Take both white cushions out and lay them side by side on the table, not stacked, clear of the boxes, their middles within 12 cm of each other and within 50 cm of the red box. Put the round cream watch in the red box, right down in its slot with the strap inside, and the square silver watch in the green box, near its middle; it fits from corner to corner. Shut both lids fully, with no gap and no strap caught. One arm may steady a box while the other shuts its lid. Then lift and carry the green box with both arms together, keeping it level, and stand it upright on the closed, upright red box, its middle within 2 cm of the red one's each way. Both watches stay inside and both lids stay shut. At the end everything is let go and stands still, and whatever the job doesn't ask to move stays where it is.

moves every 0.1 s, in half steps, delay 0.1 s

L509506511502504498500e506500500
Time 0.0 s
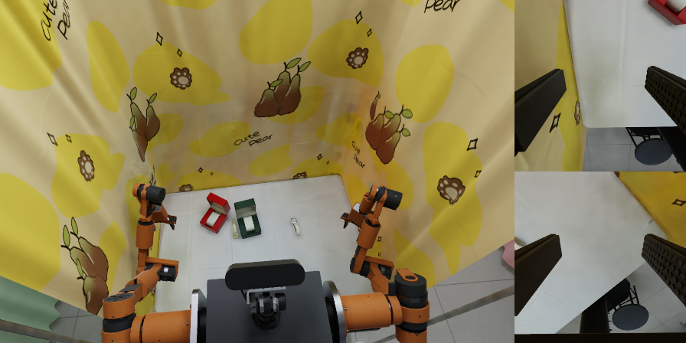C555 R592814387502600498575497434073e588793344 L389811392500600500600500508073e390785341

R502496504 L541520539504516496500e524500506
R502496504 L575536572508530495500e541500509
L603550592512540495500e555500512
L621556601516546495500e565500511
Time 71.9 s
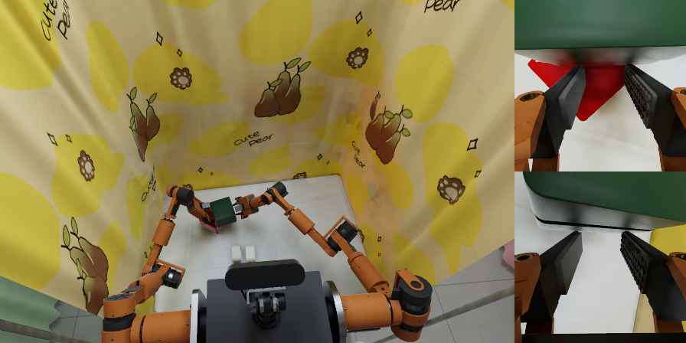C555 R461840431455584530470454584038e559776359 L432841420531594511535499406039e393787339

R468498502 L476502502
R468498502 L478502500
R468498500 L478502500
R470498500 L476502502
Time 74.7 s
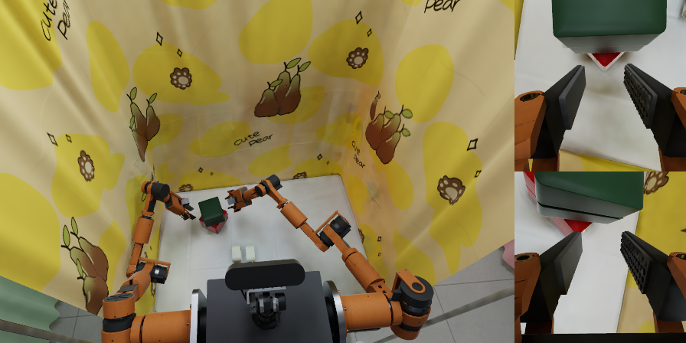C555 R454831435453583530470453583039e552770361 L412831420533594512534501406039e381783339

L502504496
hold
hold
hold
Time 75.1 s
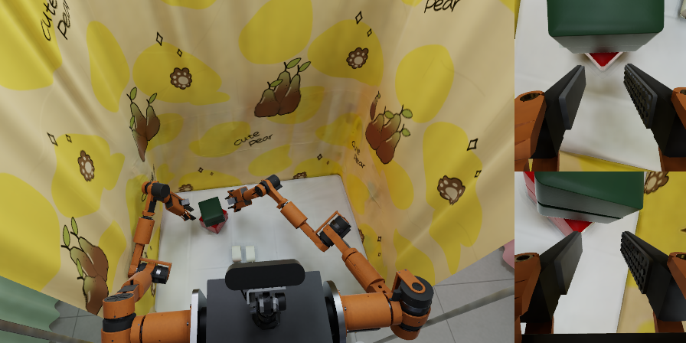C555 R454831435453583530470453583039e552770361 L413831420533594512534500406039e382784339

hold
hold
hold
hold
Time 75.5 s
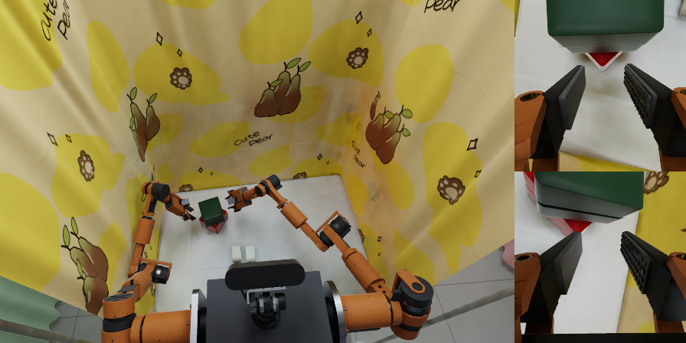C555 R454831435453583530470453583039e552770361 L413832420533594512534500406039e382784339

hold
hold
hold
hold
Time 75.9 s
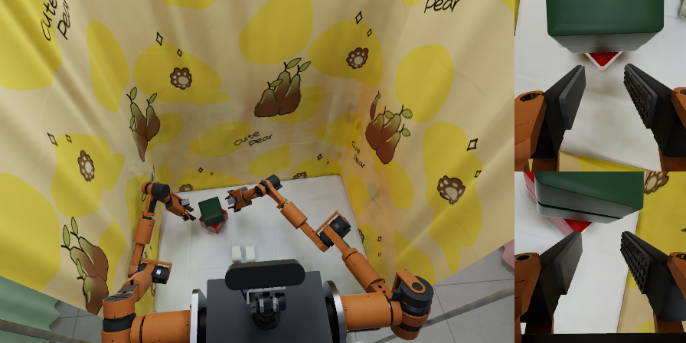C555 R454831435453583530470453583039e552770361 L413832420533594512534500406039e382784339

hold
hold
hold
hold
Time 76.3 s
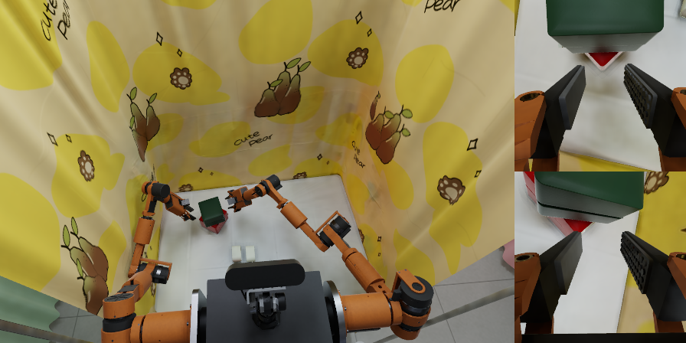C555 R454831435453583530470453583039e552770361 L413832420533594512534500406039e382784339

done
